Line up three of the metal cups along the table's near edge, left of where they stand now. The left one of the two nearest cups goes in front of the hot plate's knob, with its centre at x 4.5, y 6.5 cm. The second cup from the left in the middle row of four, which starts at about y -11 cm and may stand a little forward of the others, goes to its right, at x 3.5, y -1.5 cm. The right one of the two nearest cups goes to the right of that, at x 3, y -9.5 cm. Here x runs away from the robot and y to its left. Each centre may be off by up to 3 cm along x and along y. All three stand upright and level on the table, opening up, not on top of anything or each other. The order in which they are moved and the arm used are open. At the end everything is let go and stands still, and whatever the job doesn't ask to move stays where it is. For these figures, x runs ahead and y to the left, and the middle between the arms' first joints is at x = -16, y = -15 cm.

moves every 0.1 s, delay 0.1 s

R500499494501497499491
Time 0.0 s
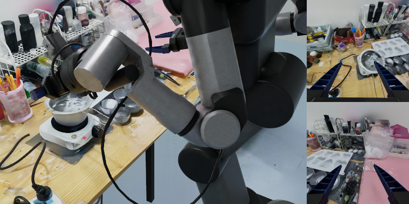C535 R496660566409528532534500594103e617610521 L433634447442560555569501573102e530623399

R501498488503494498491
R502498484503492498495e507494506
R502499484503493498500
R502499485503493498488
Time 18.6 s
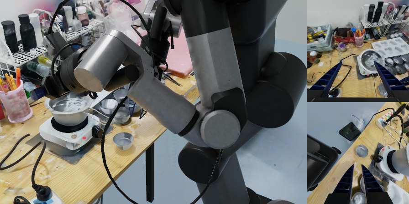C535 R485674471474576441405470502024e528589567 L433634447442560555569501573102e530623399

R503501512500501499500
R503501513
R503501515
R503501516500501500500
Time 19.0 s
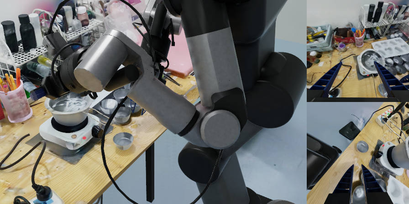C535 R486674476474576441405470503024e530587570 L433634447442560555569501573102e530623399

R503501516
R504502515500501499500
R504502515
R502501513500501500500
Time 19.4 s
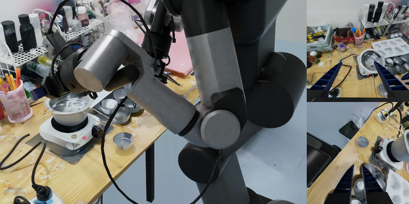C535 R487675482474576441404471504024e533585574 L433634447442560555569501573102e530623399

R502501513
R503501514499501499500
R504501516
R502501516500502500500e509496508
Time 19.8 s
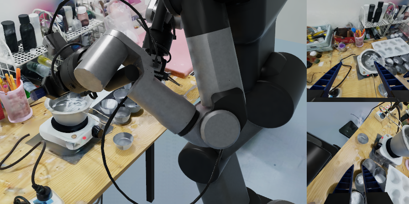C535 R488675487474576441404471506024e535583577 L433634447442560555569501573102e530623399

R502501515e510498507
R503501512
R502500511
R502501510500501499500
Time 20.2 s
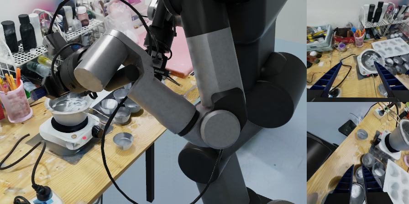C535 R489675493472576441405471507024e538581579 L433634447442560555569501573102e530623399

R501501510
R501501507
R501501507e507502504
R501500507500501499500e508503504
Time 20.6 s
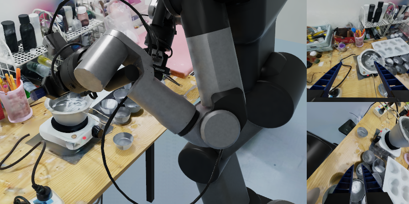C535 R489675496473576441404471507024e538579581 L433634447442560555569501573102e530623399

R501500507
R500500506
R501501506
R501501506500501500500
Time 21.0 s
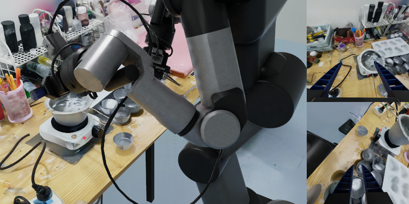C535 R489675498473576441404472509024e540579582 L433634447442560555569501573102e530623399

R501501507
R501500505
R501500505499501500500
R501500505e507502503
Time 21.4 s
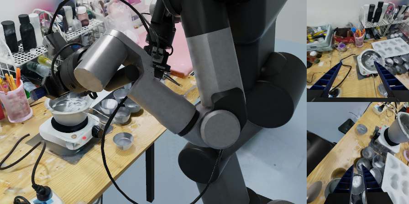C535 R490675500472576441404472510024e541578583 L433634447442560555569501573102e530623399

R502501506e508503503
R501501506
R500501506500501499500
R500501506
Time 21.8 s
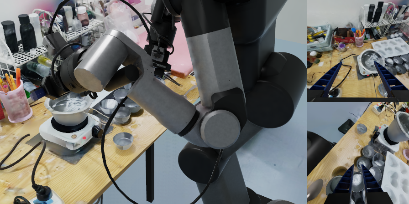C535 R490675502472575441404472510024e543578583 L433634447442560555569501573102e530623399

R500500504
R500501502e505503501
Re505504501
hold
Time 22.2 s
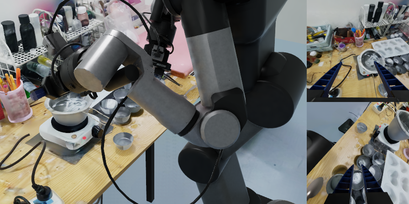C535 R490675503472576441404473510024e544578584 L433634447442560555569501573102e530623399

hold
hold
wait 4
R498505497
R497510495
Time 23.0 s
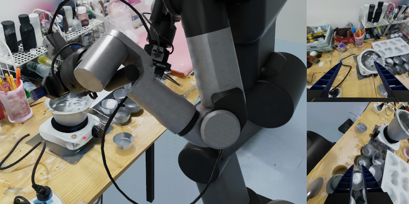C535 R490676503472576441404473511024e544579584 L433634447442560555569501573102e530623399

R498511492
R497511492
R496511491
R496512491
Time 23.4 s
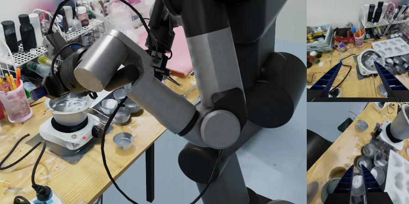C535 R489680501472576441404473511024e542583581 L433634447442560555569501573102e530623399

R496512491
R497512491
R497512492
R499507494
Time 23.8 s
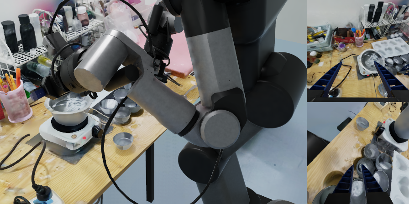C535 R487685498472576441404473511024e541586578 L433634447442560555569501573102e530623399

R501502497500500500476
R501500498500500500476
R500499498499500500488
R500500499500500500495
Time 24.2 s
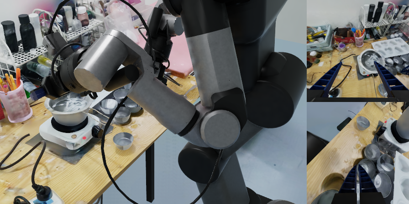C535 R487686497472576441404473511006e540588577 L433634447442560555569501573102e530623399

hold
hold
R502494499
R502488498
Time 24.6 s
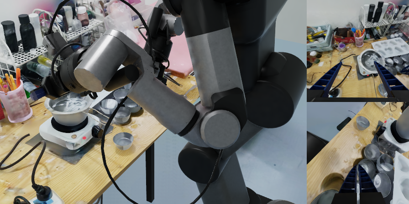C535 R487686497472576442404473511005e540588578 L433634447442560555569501573102e530623399

R500484498
R499485498
R499485499
R499484499
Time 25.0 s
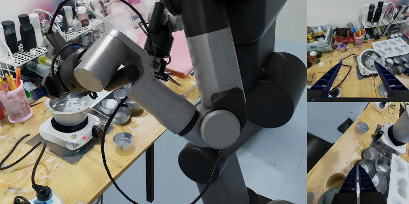C535 R488681496472576441404473511005e542586579 L433634447442560555569501573102e530623399

R499484499
R499485499
R499491500
R498496500
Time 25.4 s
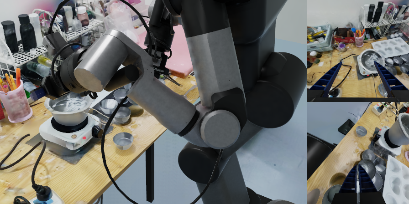C535 R488676496472576441404473511005e543584581 L433634447442560555569501573102e530623399

R498499501
R498499501
R498499501
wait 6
R502500494
R504500489
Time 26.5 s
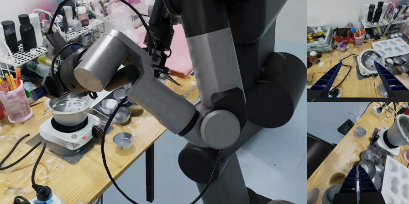C535 R488675496471576442405472511005e543584581 L433634447442560555569501573102e530623399

R507499483
R507499482
R507499482
R505500488
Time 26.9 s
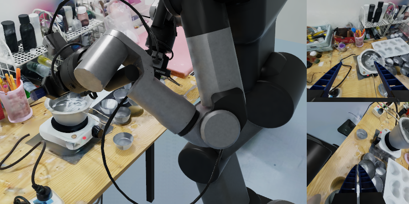C535 R489675491471576442405472511005e544588580 L433634447442560555569501573102e530623399

R504500488
R503501486
R504500482
R504500483
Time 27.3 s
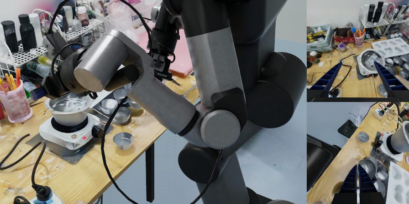C535 R491675487471576442405472511005e544591578 L433634447442560555569501573102e530623399

R504500483
R505500482
R505500482
R504500484
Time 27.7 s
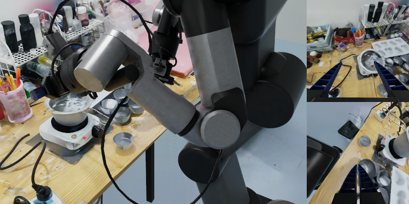C535 R492675481471576442405472511005e543595574 L433634447442560555569501573102e530623399

R503503485
R502506486
R502508486
R502507487
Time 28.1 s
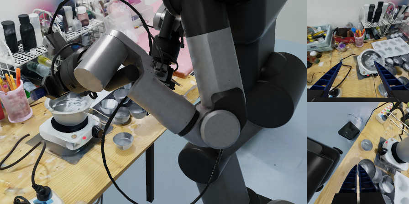C535 R492677475471576442405472511005e542599571 L433634447442560555569501573102e530623399

R502506488
R502506490
R502506491
R503505491
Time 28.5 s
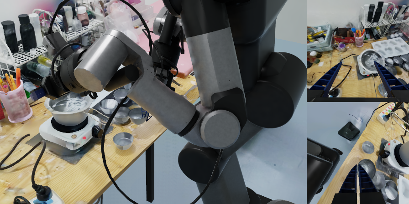C535 R492679472471576442405472511005e542602568 L433634447442560555569501573102e530623399

R503505491
R503505492
R503504494
R503504496
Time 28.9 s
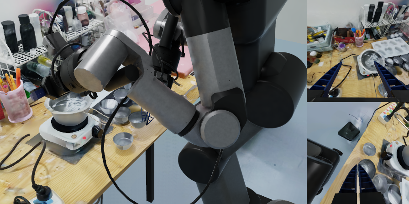C535 R492680469471576442405472511005e542604566 L433634447442560555569501573102e530623399

R502505497
R502506497
R503506497
R503506497
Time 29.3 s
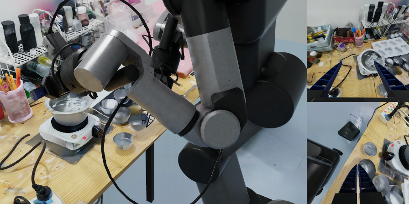C535 R492682469471576442405472511005e542604565 L433634447442560555569501573102e530623399

R503506497
R502505496
R503505496
R502505497
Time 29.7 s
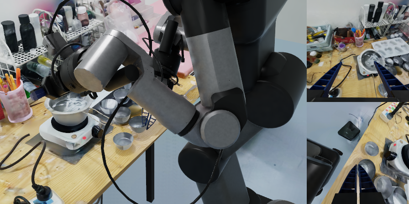C535 R492684468471576442405472511005e542605564 L433634447442560555569501573102e530623399

R503506497
R502505497
R503503497499500500520
R502501498499500500520
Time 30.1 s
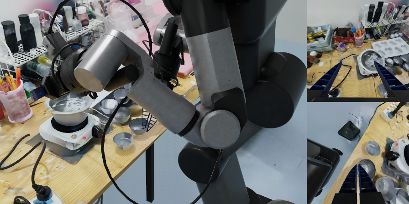C535 R492686468471576442405472511007e542606563 L433634447442560555569501573102e530623399

R503501498500500499515
R502500499
R501500498
hold
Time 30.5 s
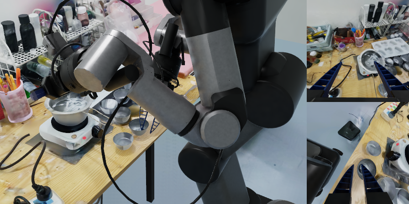C535 R493686468471576442405473512023e542606563 L433634447442560555569501573102e530623399

hold
hold
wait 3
R501495502
R502489503
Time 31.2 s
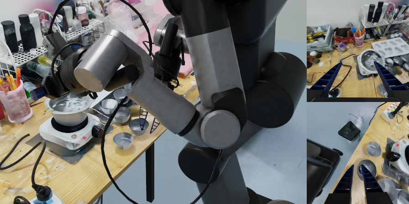C535 R493686467472576442404473511023e542606563 L433634447442560555569501573102e530623399

R501485504
R500484505
R500484505
R502488508
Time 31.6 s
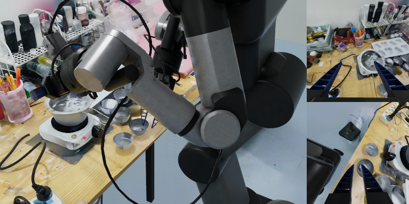C535 R494680468472576442404473511023e542604566 L433634447442560555569501573102e530623399

R503491511
R505494514
R504493514499501501500
R504493513
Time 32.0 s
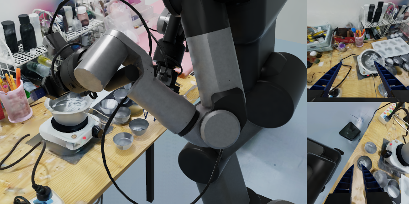C535 R496677473472576442404473512023e544601570 L433634447442560555569501573102e530623399

R505493513
R505493513
R503495508
R503498509
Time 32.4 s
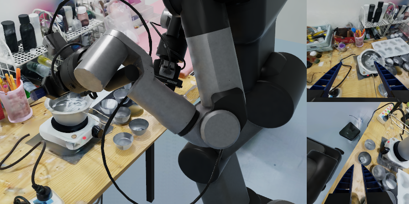C535 R498675477471576441404473512023e548599574 L433634447442560555569501573102e530623399

R504499511499501501500
R506500515
R507501514
R507501514
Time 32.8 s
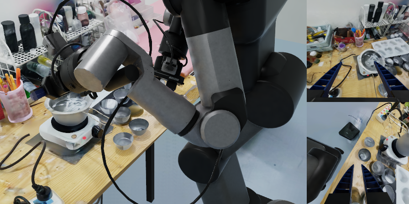C535 R499675482470575441405472514023e551597577 L433634447442560555569501573102e530623399

R507501514500501501500
R507500515
R507500512
R506500512500501500500
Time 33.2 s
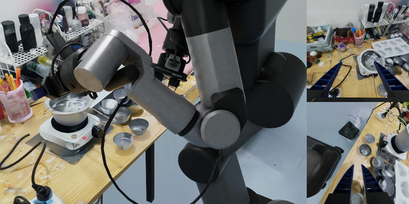C535 R502675487469574441405471514023e556594581 L433634447442560555569501573102e530623399

R507501513
R507501514499501500500
R507501514
R508501514
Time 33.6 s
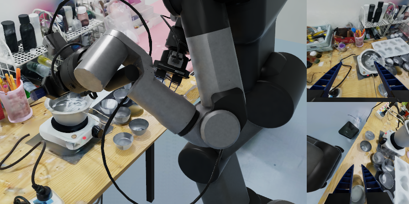C535 R504675492468574441405471516023e559591583 L433634447442560555569501573102e530623399

R508501515500501501500
R507500515
R506501512
R506500512499501500500
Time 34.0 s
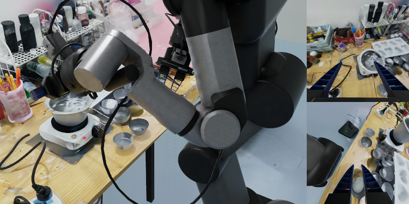C535 R507675497467573441406471517023e563587586 L433634447442560555569501573102e530623399

R506500513
R507502516500502500500
R506501515
R507501514
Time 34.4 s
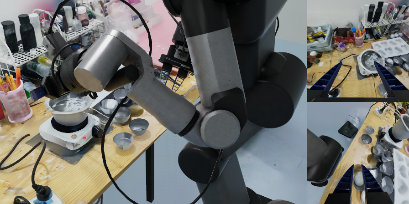C535 R509675502465573441406471519023e566584588 L433634447442560555569501573102e530623399

R506500512500501501500
R505501512
R505501510
R504501510
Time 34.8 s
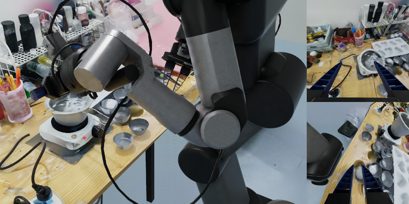C535 R511675507464572441407470520023e569581589 L433634447442560555569501573102e530623399

R502500507500501500500
R502500507
R503500506
R503500507499501501500
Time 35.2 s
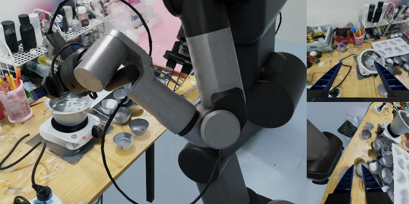C535 R512675509464572441407471521023e570579590 L433634447442560555569501573102e530623399

R503500507
R503501506
R503501505
R502500506
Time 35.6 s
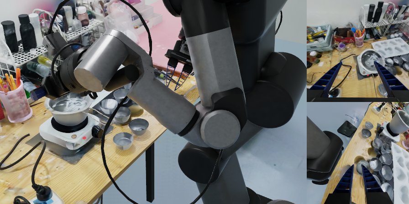C535 R513675511463571441407470522023e571578591 L433634447442560555569501573102e530623399

R502500506
R502500506500501501500
R502500506
R502501506
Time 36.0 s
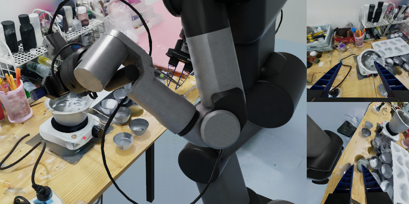C535 R514675513462571441407470523023e572576591 L433634447442560555569501573102e530623399

R502500505
R502500506500501500500
R502500505
R502500503
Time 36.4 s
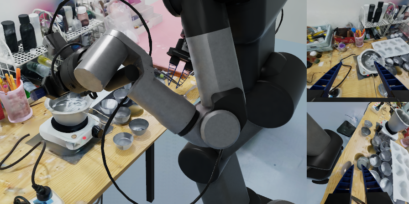C535 R515675515461571441408470524023e573575591 L433634447442560555569501573102e530623399

R501500502
R501500501
hold
hold
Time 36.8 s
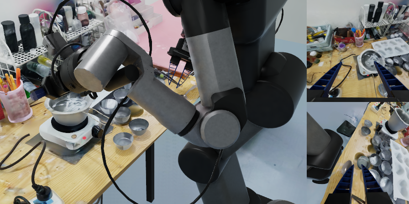C535 R515676515461571441408470524023e573575591 L433634447442560555569501573102e530623399

hold
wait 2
R497505497
R496510494
R496511493
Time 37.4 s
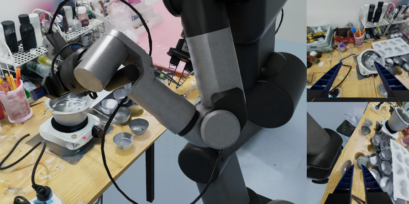C535 R514677515461571441408469524023e573576591 L433634447442560555569501573102e530623399

R496511493
R495512493
R495513492
R495512493
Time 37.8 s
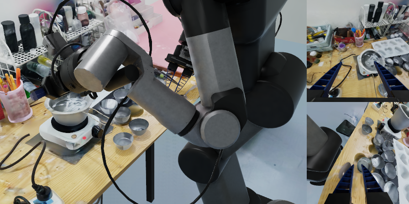C535 R513681513461571441408469524023e571581589 L433634447442560555569501573102e530623399

R497507495
R498507496
R497509495
R498507495
